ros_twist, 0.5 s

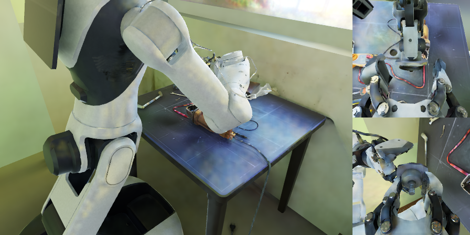R 385 40 191, -7 89 -44, 1 -44 -90, 39. L 384 62 190, 8 -88 -46, -100 -9 0, 85. Camera -336 -725 649, 53 65 -55, 77 -64 0

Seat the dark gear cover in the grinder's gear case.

right_twist: {linear: {x: -0.003, y: -0.007, z: -0.005}, angular: {x: -0.09, y: -0.12, z: 0.15}}
right_gripper: {position: 0.000}
left_twist: {linear: {x: -0.006, y: 0.122, z: 0.055}, angular: {x: 0.00, y: 0.00, z: 0.00}}
left_gripper: {position: 0.086}
